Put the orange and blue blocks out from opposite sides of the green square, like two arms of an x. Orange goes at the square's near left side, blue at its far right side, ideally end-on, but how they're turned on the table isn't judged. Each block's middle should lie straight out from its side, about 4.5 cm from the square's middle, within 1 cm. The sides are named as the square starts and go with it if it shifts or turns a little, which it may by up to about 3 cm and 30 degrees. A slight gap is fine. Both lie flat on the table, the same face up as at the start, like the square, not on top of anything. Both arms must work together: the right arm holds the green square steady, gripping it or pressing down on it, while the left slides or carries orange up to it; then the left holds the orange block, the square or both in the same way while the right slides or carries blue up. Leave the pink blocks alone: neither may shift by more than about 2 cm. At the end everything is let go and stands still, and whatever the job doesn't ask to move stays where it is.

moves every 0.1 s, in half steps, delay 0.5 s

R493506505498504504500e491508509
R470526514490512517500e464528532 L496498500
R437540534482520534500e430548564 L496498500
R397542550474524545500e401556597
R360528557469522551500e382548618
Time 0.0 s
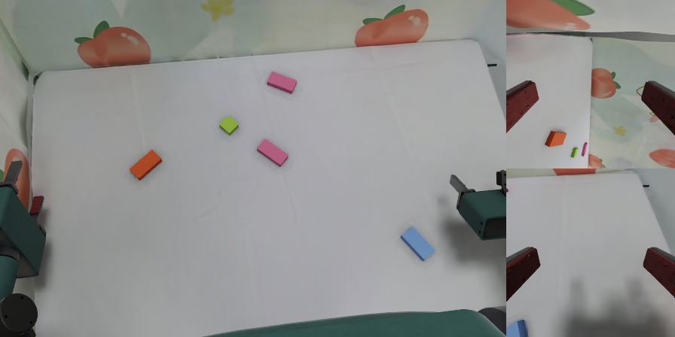C568 R602702333488564576599505512086e629683212 L396698328489536593493407536086e453685208

R332502558468516550500e375530630
R322476550470510547500e379508628
R330458535473504539500e391490611
R365454519479498526500e417482586
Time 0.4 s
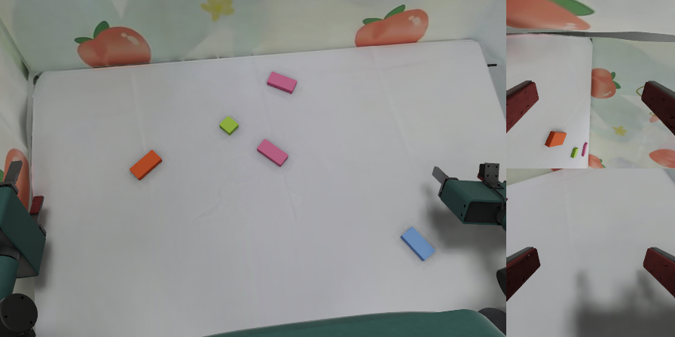C568 R593708339485568571597523499086e619689222 L396698328489536593493407536086e453685208

R421466506486498514500e451486552
R470486498493498505500e482494518
R494500497
R500504496
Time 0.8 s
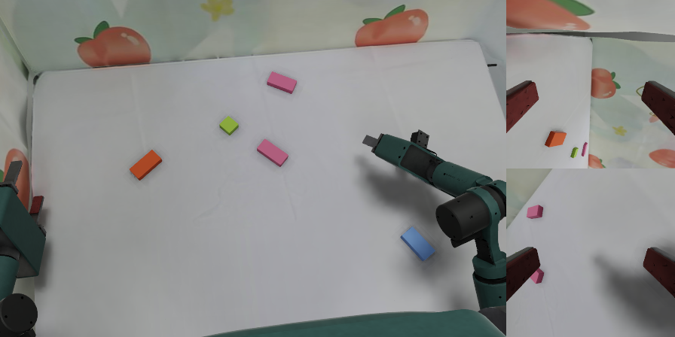C568 R558708350466575557581554478086e595695247 L396698328489536593493407536086e453685208

R500504496
R500504496
R500504496
hold
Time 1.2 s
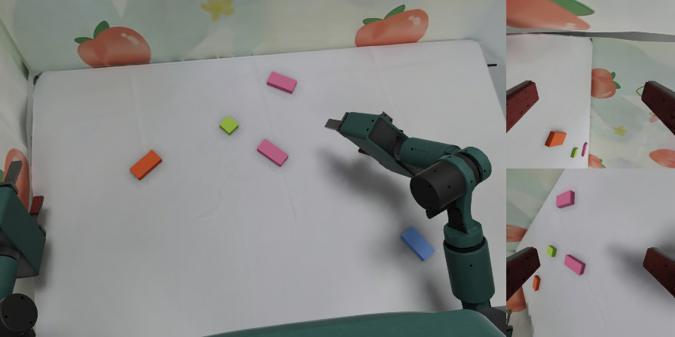C568 R542701353457575551575561474086e584692259 L396698328489536593493407536086e453685208

R494502501e500500500
R477504507498500502500e495498509
R453508518495498505500e489494525
R432510528491496509500e485490540
R417510532487496510500e481484554
R407510533485498510500e478480560
R399512532483498510500e476474564
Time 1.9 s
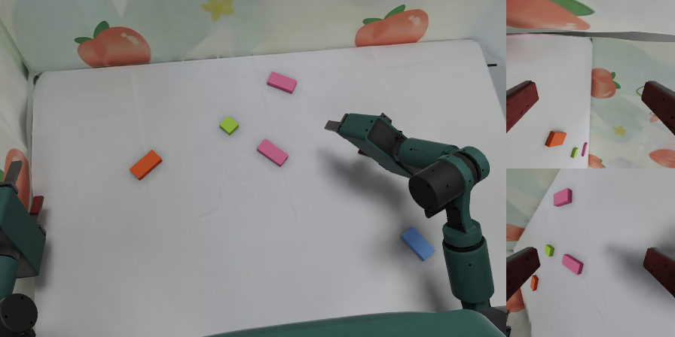C568 R542703353457576549576560474086e584692260 L396698328489536593493407536086e453685208

R397512532481500510500e473468567
R402512530479502509500e473462567
R408512527477502509500e474458565
R417510522477506507500e474454563
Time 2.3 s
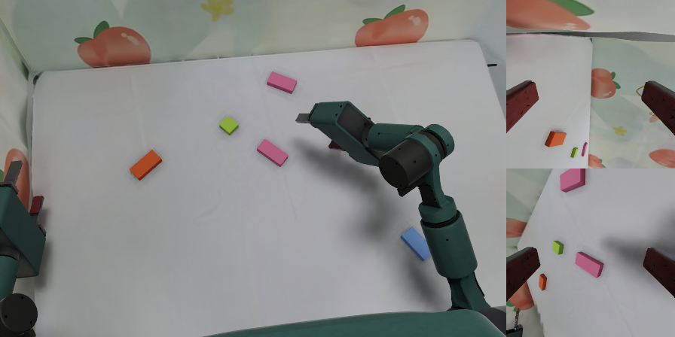C568 R529705357452577543573562471086e581690267 L396698328489536593493407536086e453685208

R429508519477508505500e475452557
R441508517477508503500e475452551
R452508516480510501500e478454546
R464506516484510500500e483458538
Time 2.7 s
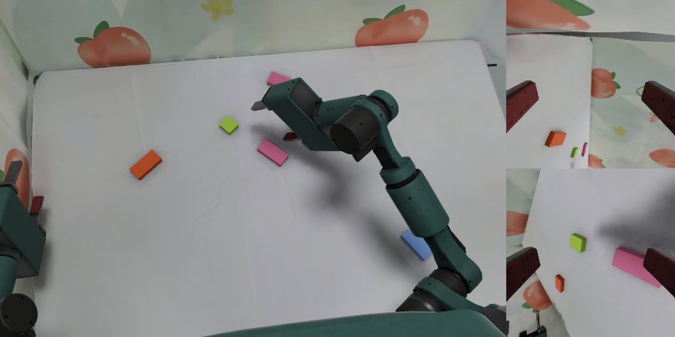C568 R505709365446579530567562459086e575682283 L396698328489536593493407536086e453685208

R474504511486510500500e486466529
R483502508490508501500e490474519
R491502505494504499500e493484511
Re498494504
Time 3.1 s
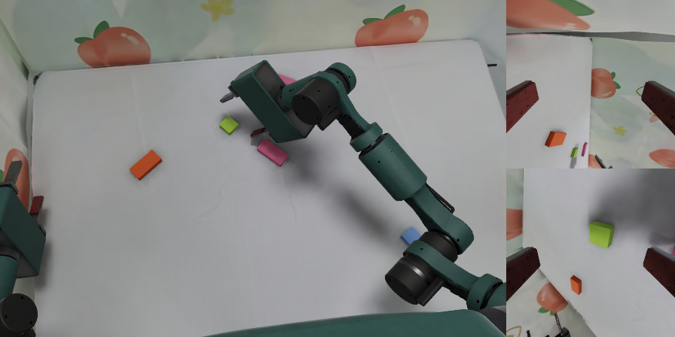C568 R491711368444581520563557447086e570673294 L396698328489536593493407536086e453685208

hold
hold
hold
hold
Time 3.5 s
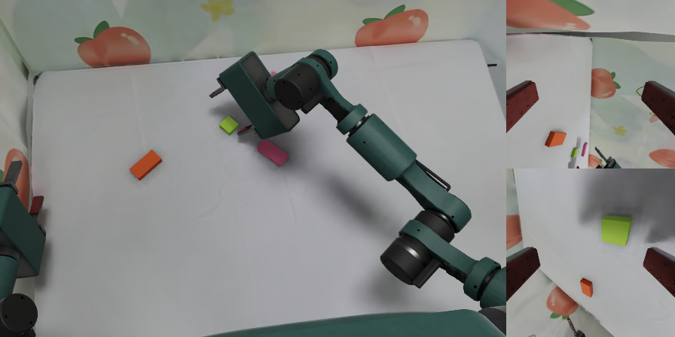C568 R485712371445582515558550436086e567666301 L396698328489536593493407536086e453685208

L505500505500502502500e498502502
L520506515497510506500e493506509
L541512529495522511500e487512521
L561516544494532519500e480518532
L578518552493540525500e475520539
L590518554492548531500e470522549
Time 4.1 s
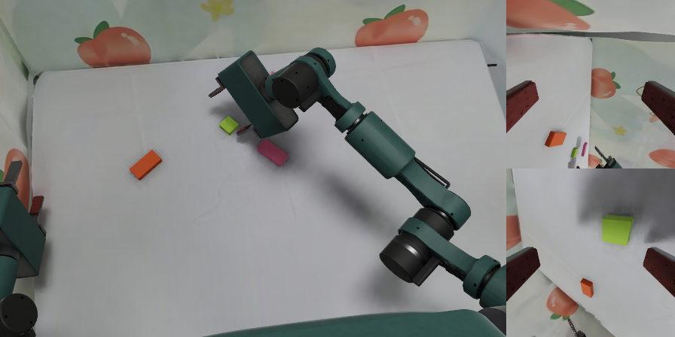C568 R485712371446583514558550436086e566665301 L396698328489536593493407536086e453685208

L596520552491554537500e465522556
L601522549493560541500e462520564
L599520543496566548500e459518569
L593522532498568552500e457514573
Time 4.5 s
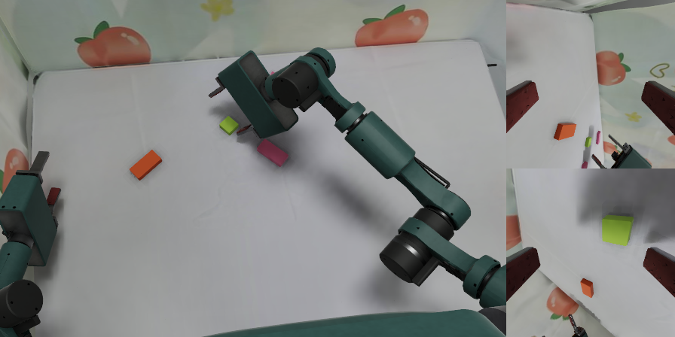C568 R484712371446583514558550435086e566665301 L407701335502540592511409540086e449688213

L580522522498570552500e454510575
L565524514497570554500e454504581
L545522508499568554500e456498577
L528520503500566552500e456494575
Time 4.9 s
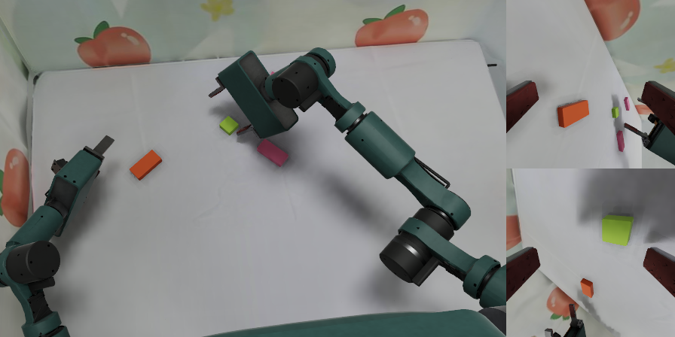C568 R484712371446583514558550435086e566665301 L429706345527550582554421530086e442693225

L510518499498564550500e459490571
L497516496498558546500e462486566
L486510496497550542500e467486556
L478508495496542536500e472484549
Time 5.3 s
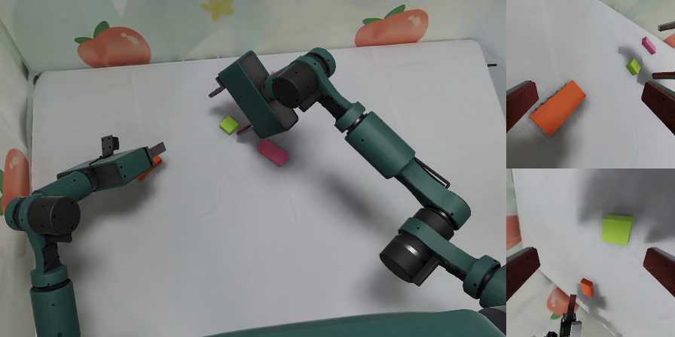C568 R484712371446583514558550435086e566665301 L446712349543567561587452491086e432694241

L478502497497534528500e477486539
L482500498498524520500e482490528
L488500499499514512500e490494515
L496500500500504504500e497498506
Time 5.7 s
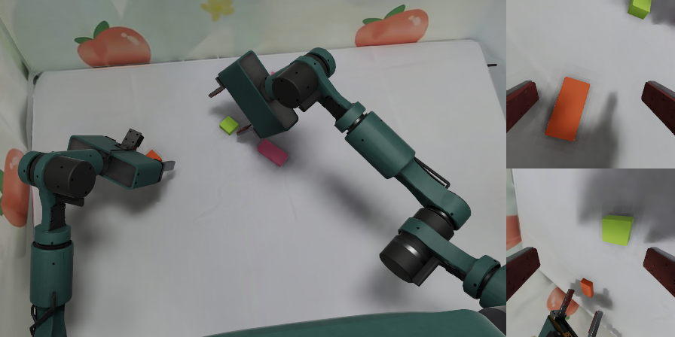C568 R484712371446583514558550435086e566665301 L448716348540582542587482453086e425693254

hold
hold
hold
hold
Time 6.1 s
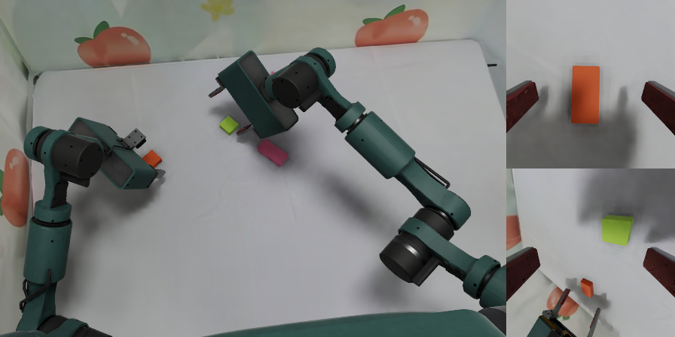C568 R484712371446583514558550435086e566665301 L444718347530591530573498431086e420690262

R498510500500500500460 L498508502500500500468
R496522500500500500460 L496516501500500500468
R496522500500500500460 L496514500500500500483
R496522500500500500460 L498516500500500500495
R496526500500500500461 L498518500
R498524500500500500478 L498516500
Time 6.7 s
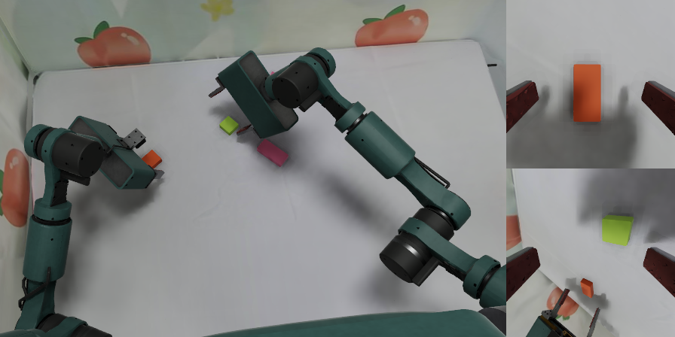C568 R484712371446583515558550435079e566665301 L443718347529591529572499430079e419690263

R500522500 L500514500
R500520500 L500514500
R498518498 L500514500
R500518500 L500512498
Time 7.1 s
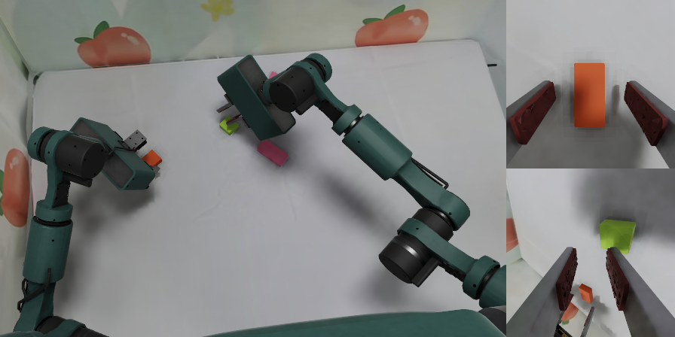C568 R484716371445582515557550435023e566665301 L443720348529591530572500430057e419690262

R500514500 L500510498
R500506500 L500504500500500500460
L500500500500500500460
L500500500500500500460
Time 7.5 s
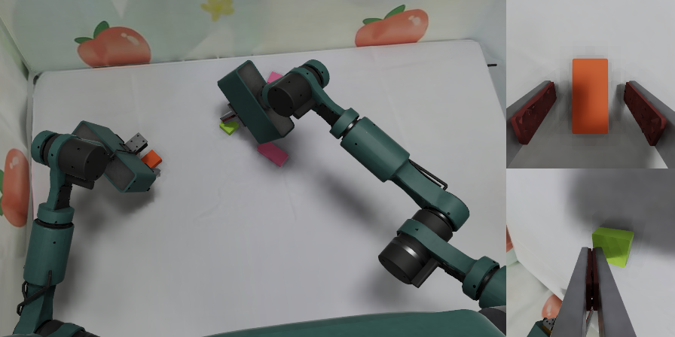C568 R483720372445582515557550435000e566665301 L443723348529591530572500430056e418691261

R500504498 L498500500500500500473
R500502498 L500500500500500500473
L500500500500500500473
L500494500
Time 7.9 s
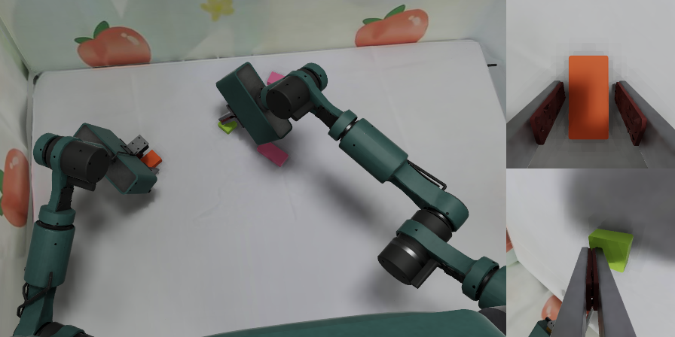C568 R482722372445582516557551436000e566665301 L443725348530591530571500430035e418691260

R502502498 L500490500
L500488500
L500490500
L500490500
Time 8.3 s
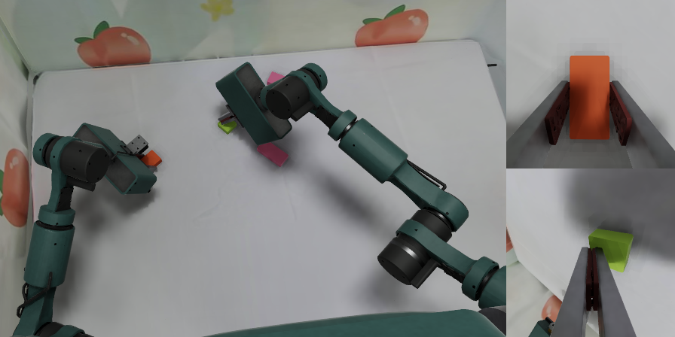C568 R482722372445582516557551436000e565665301 L443725348529591530572500430029e418691260

L500492500
L500494500
L500494500
L500492500
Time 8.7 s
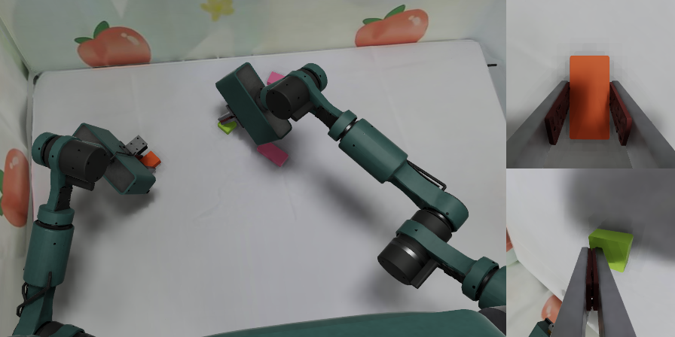C568 R482722372445582516557551436000e565665301 L442725347529591529571499430029e418691260

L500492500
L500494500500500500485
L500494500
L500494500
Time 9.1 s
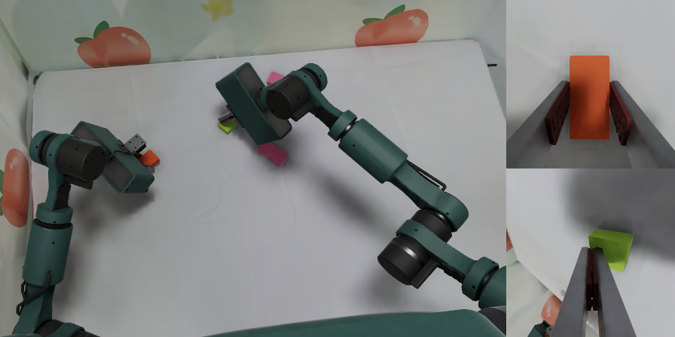C568 R482722372445582516557551436000e565665301 L442723347529591529571500430029e418691261

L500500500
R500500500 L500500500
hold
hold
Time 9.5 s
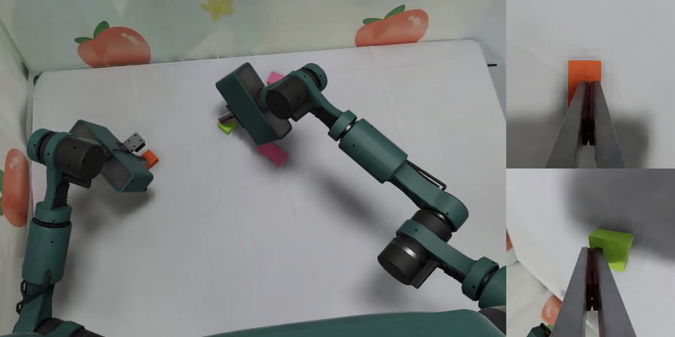C568 R482722372445582516557551436000e565665301 L442722347529591529571500430000e418690261

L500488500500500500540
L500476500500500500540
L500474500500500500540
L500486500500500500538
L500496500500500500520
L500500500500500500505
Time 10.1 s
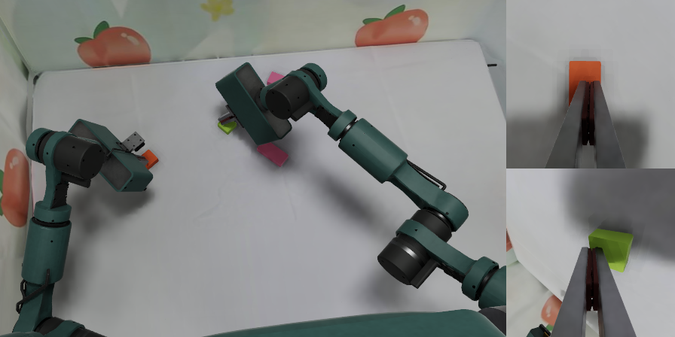C568 R482722372445582516557551436000e565665301 L442721347529591529571500430006e418690262

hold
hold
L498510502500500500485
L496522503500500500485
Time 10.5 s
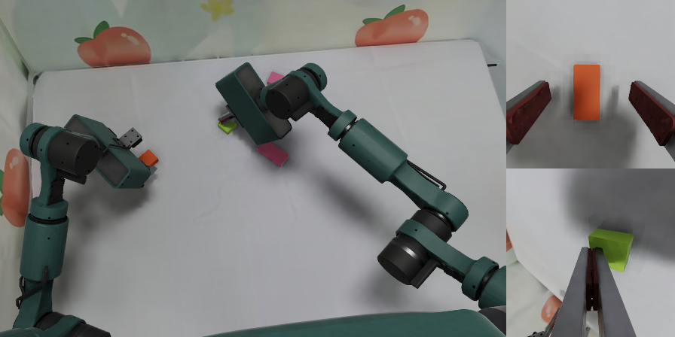C568 R482722372445582516557551436000e565665301 L441717347529591529571500430067e418689264

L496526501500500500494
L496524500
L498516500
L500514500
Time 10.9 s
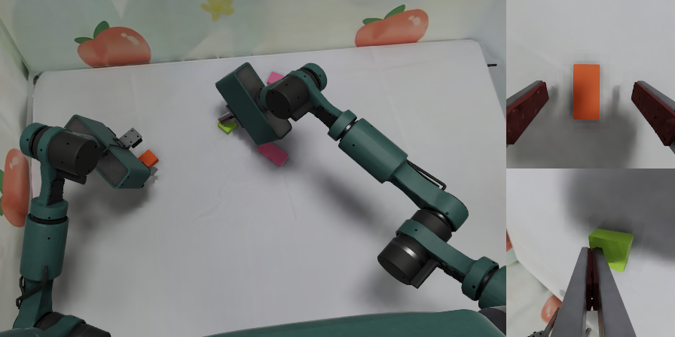C568 R482722372445582516557551436000e565665301 L442717347529591529571500430065e418690263

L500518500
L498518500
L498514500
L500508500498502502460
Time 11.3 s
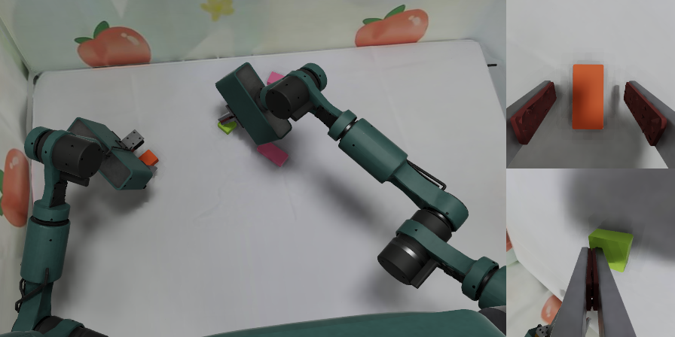C568 R482722372445582516557551436000e565665301 L442721348529591530572500430056e418690262

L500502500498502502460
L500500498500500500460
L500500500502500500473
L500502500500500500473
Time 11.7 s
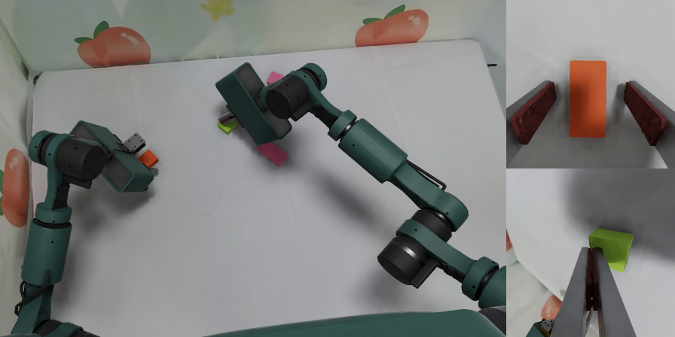C568 R482722372445582516557551436000e565665301 L442724348529591530571500430056e417691261

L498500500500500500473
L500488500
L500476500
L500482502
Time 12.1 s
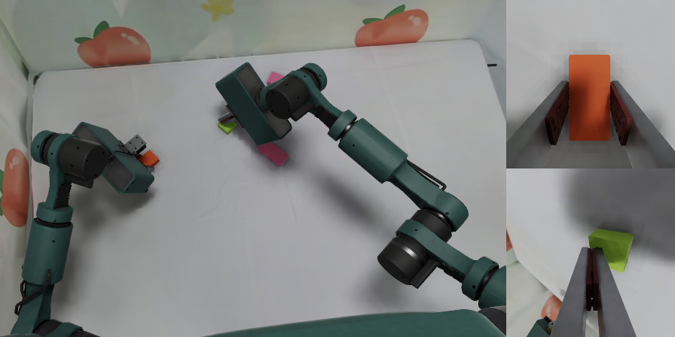C568 R482722372445582516557551436000e565665301 L442725348529591528571499430028e417691261

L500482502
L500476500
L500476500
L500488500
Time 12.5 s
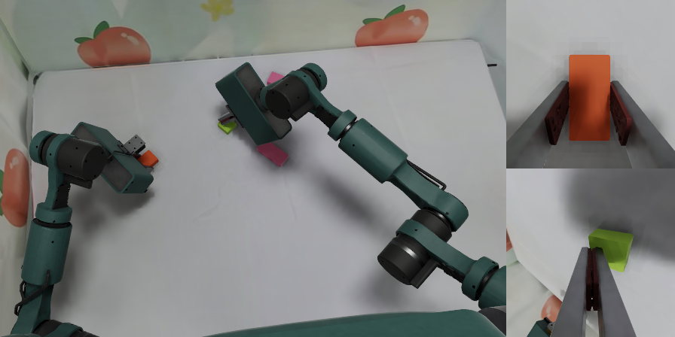C568 R482722372445582516557551436000e565665301 L441724347529592528571500430028e417691261

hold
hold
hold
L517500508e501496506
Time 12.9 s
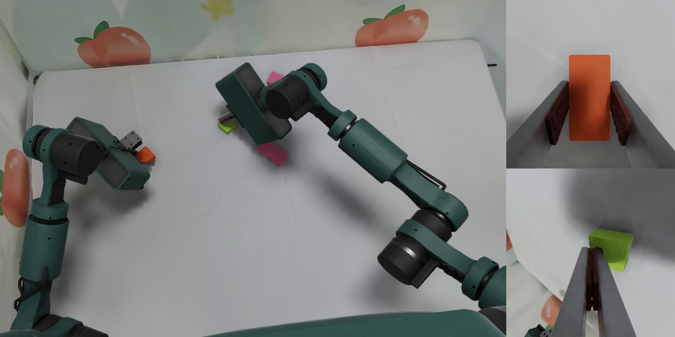C568 R482722372445582516557551436000e565665301 L440720347528592528571500430028e417690263

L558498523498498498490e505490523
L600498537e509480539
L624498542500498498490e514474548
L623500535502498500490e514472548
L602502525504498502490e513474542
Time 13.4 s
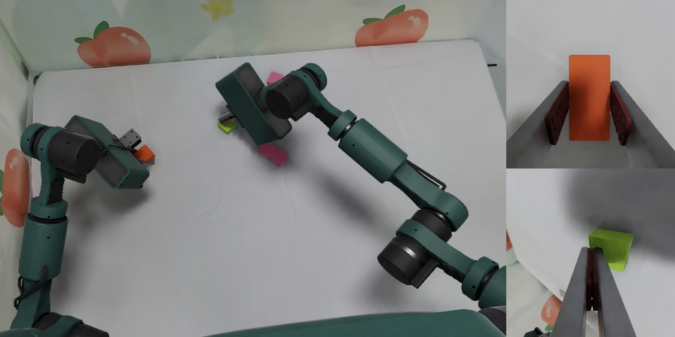C568 R482722372445582516557551436000e565665301 L441719348528591529571500430028e418689264

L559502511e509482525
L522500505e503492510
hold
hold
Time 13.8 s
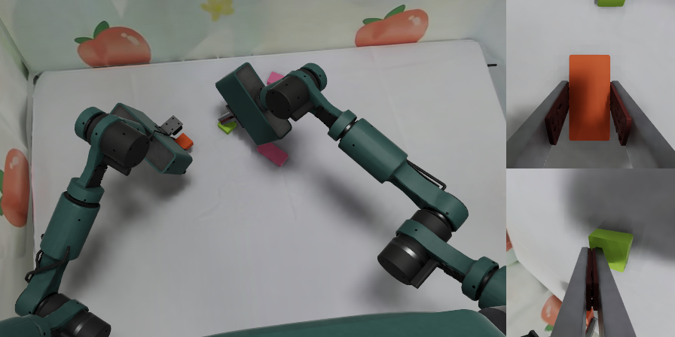C568 R482722372445582516557551436000e565665301 L463719355529591528573498432028e420685272

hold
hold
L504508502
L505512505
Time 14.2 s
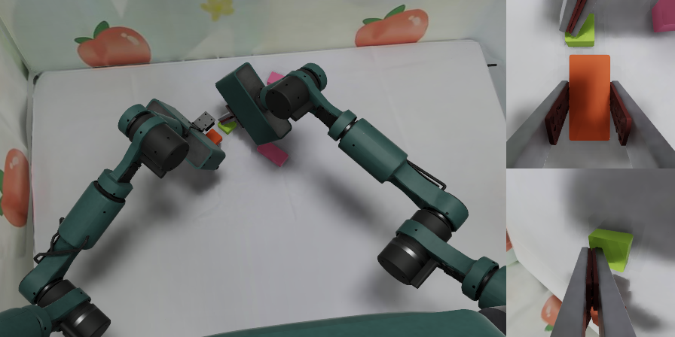C568 R482722372445582516557551436000e565665301 L475719357528591530573500431028e421682277

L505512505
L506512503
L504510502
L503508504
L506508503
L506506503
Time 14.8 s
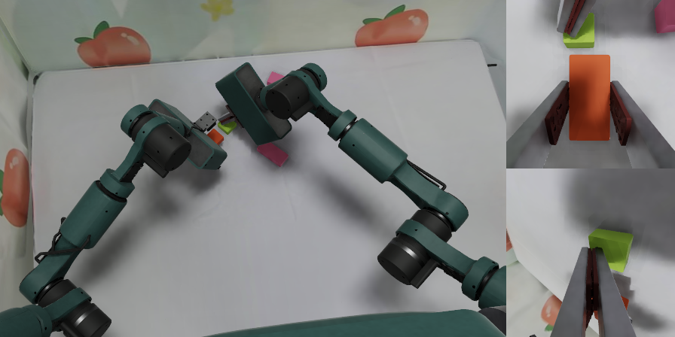C568 R482722372445582516557551436000e565665301 L475721358528591530573499432028e422682277

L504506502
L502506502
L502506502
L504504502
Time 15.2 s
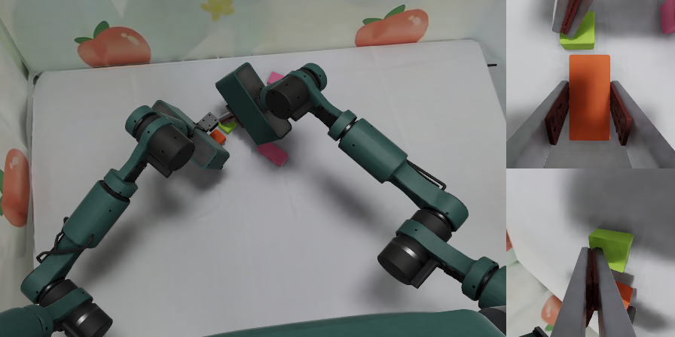C568 R482722372445582516557551436000e565665301 L476723358528591530573499432028e422682277

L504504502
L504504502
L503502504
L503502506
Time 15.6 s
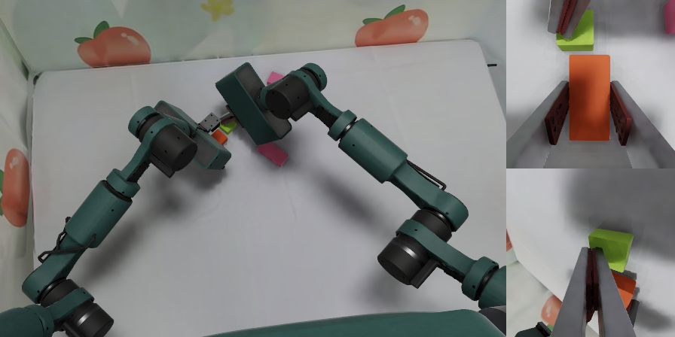C568 R482722372445582516557551436000e565665301 L477724359528591530573499432028e423682277

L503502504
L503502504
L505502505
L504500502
